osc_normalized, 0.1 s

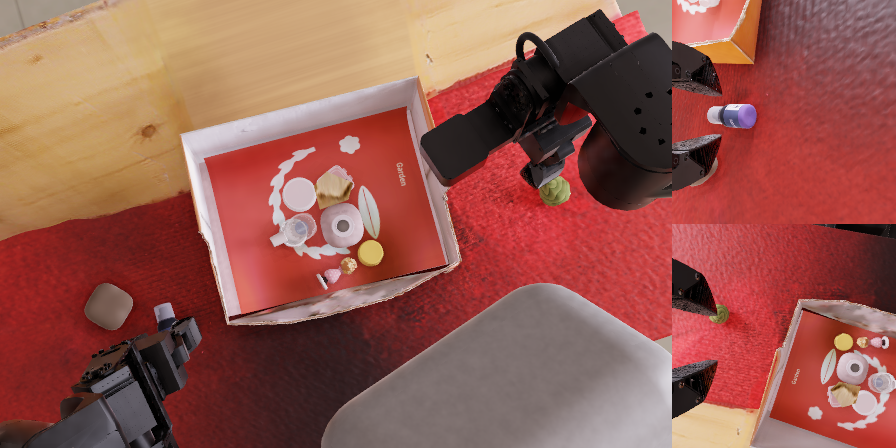R 343 -204 180, -1 0 -100, 97 23 -1, 45. L 293 227 49, 34 -10 -94, -3 99 -11, 39. Camera 152 61 1158, 18 -6 -98, -32 -95 0

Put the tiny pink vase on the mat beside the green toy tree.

[-0.024, 0.162, -0.027, 0.001, 0.023, 0.009, 0.06, -0.036, 0.018, 0.131, -0.004, 0.043, 0.143, 0.16]
